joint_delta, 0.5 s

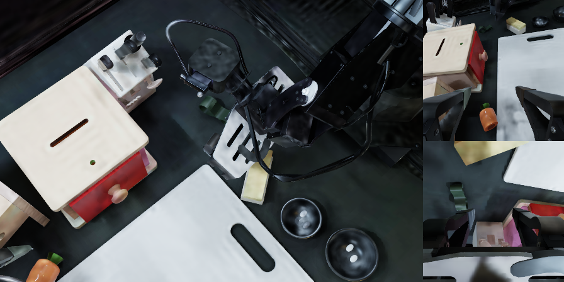R joints 2 -14 55 -46 44 111, 86 -209 82, 48 23 -85, -29 95 9, 49. L joints 10 -7 55 -5 -14 19, 75 74 119, 15 -81 -56, -98 -3 -21, 61. Camera -110 -25 697, 30 -25 -92, -65 -76 0

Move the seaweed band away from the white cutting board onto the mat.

R529542501459542543499
